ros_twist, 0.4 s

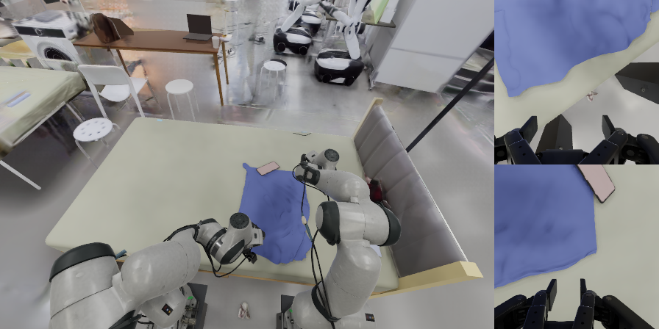R 710 -340 677, 37 2 -93, 92 -9 37, 35. L 207 12 644, -5 -6 -100, -59 -80 8, 89. Camera -57 -1 1655, 63 4 -77, 10 -99 3

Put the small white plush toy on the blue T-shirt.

right_twist: {linear: {x: 0.000, y: 0.000, z: 0.000}, angular: {x: 0.00, y: 0.00, z: 0.00}}
right_gripper: {position: 0.035}
left_twist: {linear: {x: -0.086, y: -0.042, z: -0.065}, angular: {x: -0.09, y: -0.02, z: 0.15}}
left_gripper: {position: 0.089}
